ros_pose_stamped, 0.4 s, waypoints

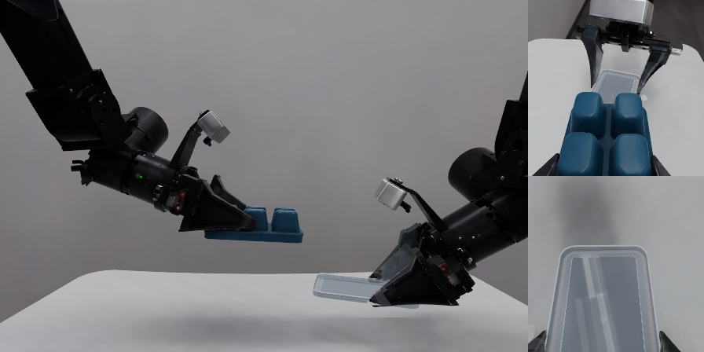R 347 -136 56, 21 80 -57, 97 -26 -1, 68. L 355 21 139, -2 -93 -36, -100 1 2, 55. Camera -47 -2 204, 100 1 -4, 1 -100 -1
right_pose: {position: {x: 0.3474, y: -0.1362, z: 0.0560}, orientation: {x: -0.704, y: -0.537, z: -0.366, w: 0.287}}
right_gripper: {position: 0.0681}
left_pose: {position: {x: 0.3549, y: 0.0213, z: 0.1386}, orientation: {x: 0.585, y: -0.583, z: 0.389, w: 0.409}}
left_gripper: {position: 0.0547}

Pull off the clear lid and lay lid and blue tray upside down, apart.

right_pose: {position: {x: 0.3462, y: -0.1746, z: 0.0185}, orientation: {x: -0.738, y: -0.501, z: -0.372, w: 0.258}}
right_gripper: {position: 0.0517}
left_pose: {position: {x: 0.3529, y: 0.0577, z: 0.1136}, orientation: {x: 0.577, y: -0.585, z: 0.391, w: 0.415}}
left_gripper: {position: 0.0361}
